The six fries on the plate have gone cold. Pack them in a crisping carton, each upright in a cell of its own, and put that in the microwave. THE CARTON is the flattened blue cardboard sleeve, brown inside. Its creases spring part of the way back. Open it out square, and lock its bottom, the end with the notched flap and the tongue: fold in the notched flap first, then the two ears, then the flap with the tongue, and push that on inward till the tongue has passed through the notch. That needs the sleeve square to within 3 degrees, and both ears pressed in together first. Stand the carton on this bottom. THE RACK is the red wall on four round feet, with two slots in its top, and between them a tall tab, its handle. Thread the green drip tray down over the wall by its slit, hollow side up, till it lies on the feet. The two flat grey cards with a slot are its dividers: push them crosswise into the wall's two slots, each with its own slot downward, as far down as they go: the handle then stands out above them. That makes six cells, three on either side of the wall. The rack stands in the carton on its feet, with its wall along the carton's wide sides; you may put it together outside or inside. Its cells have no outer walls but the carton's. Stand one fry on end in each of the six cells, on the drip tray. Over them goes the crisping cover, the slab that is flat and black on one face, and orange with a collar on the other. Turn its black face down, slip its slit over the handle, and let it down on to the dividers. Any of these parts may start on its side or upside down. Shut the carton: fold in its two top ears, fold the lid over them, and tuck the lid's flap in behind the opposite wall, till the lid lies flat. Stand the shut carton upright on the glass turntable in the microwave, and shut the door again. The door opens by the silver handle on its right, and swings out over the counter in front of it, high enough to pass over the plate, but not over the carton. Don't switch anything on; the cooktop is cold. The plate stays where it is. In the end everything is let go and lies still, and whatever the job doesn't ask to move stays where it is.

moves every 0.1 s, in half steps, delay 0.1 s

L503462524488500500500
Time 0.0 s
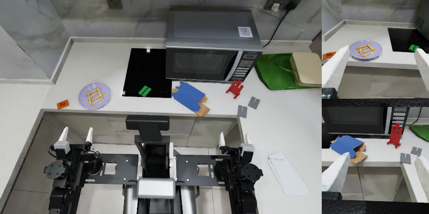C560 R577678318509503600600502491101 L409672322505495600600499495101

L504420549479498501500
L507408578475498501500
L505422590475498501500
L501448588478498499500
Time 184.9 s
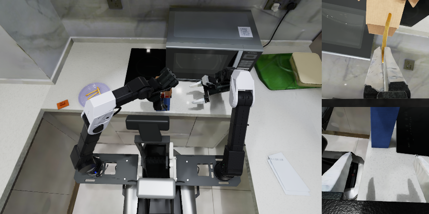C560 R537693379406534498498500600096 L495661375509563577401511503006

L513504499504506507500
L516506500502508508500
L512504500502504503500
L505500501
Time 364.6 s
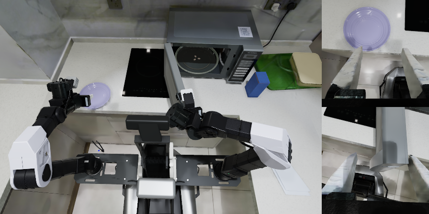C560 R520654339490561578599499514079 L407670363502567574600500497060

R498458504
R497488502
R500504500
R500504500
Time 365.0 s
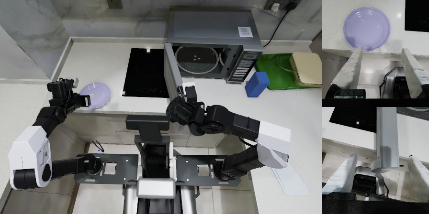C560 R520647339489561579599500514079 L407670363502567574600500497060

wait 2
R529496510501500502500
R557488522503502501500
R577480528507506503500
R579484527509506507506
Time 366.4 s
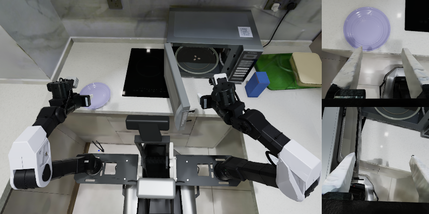C560 R549648352490555583599499512085 L407670363502567574600500497060

R561514520505504501507
R577522524507508500500
R557514513505510501500
R557516513503510501500
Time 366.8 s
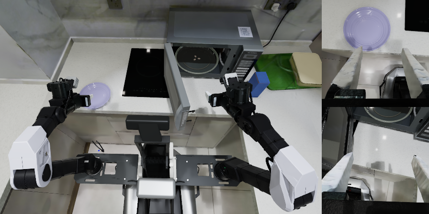C560 R558651355490552585599499513091 L407670363502567574600500497060

R559520521505504501500
R577530524505508501500
R555524514503508501500
R555526514502510499506
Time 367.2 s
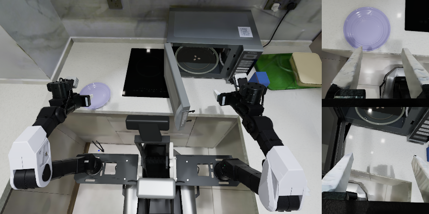C560 R569654359491548587600500510091 L407670363502567574600500497060

R556530520504504500506
R572542522503508501500
R550534514498508501500
R549534515498506501500
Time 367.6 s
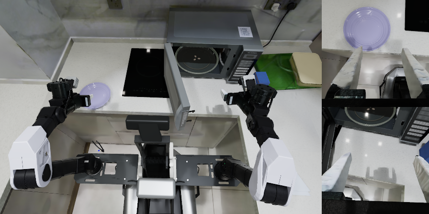C560 R579659363493545589600499508097 L407670363502567574600500497060

R553534519503502501500
R569548522503508501500
R548540513498506501500
R545542513497504502500
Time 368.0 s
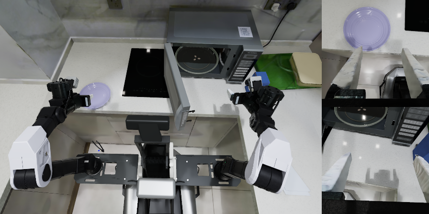C560 R588664367495542591600499507097 L407670363502567574600500497060

R551542519503502501500
R564554522501506502500
R542546512498506504500
R542544512498504504500
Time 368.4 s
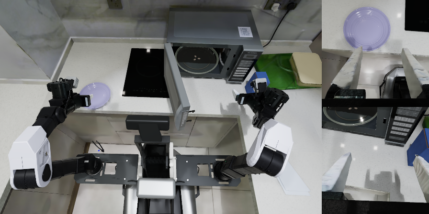C560 R597670370496539592600499505097 L407670363502567574600500497060

R549546515
R561558520501504502500
R539548511498504504500
R539552511498504504500
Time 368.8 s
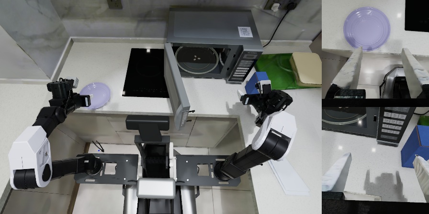C560 R605675373496536593600498505097 L407670363502567574600500497060

R547550516
R557562517499504503500
R537548511498504504500
R537550511499502503500
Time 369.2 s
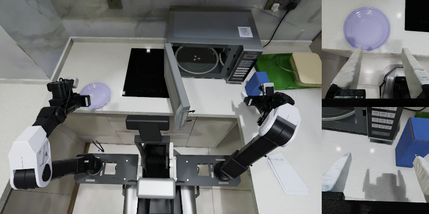C560 R613683376498535594600498503097 L407670363502567574600500497060

R544550516503502501500
R555566518500504504500
R535550512
R535550512
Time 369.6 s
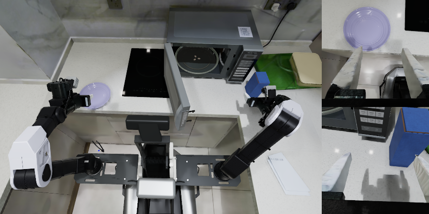C560 R621692380499533594600500502097 L407670363502567574600500497060

R542550517503502501500
R550558517
R533552508
R525544506499502503500
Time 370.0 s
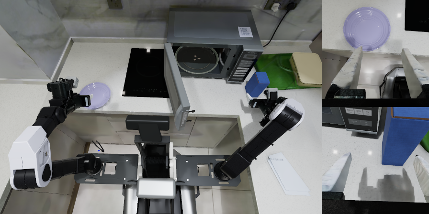C560 R629700383499532595600500501097 L407670363502567574600500497060

R524534509
R523534507
R519532505501502502500
R516524504
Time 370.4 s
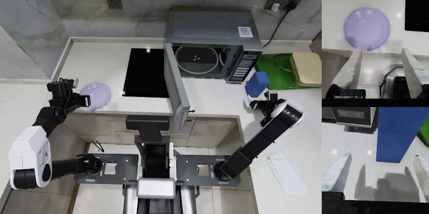C560 R632705384500532595600500500097 L407670363502567574600500497060

R511522503
R511516503
R511514503
R511512503
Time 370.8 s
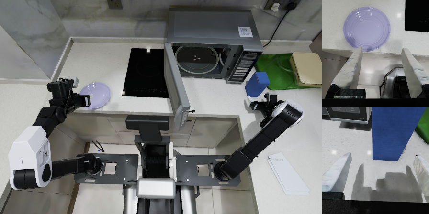C560 R634709385500531595600500500097 L407670363502567574600500497060

R511512503503500501500
R508508502
R504506500
hold
